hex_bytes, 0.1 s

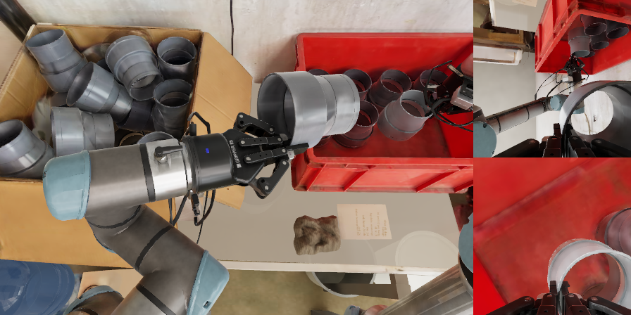R 555 711 452, -1 100 -1, -85 0 53, 7. L 84 383 188, 93 24 29, -29 -3 96, 6. Camera 890, -2 91 40, 100 2 0

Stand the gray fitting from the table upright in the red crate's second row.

7FC7FE857800800800FF2800800800800800800FF2
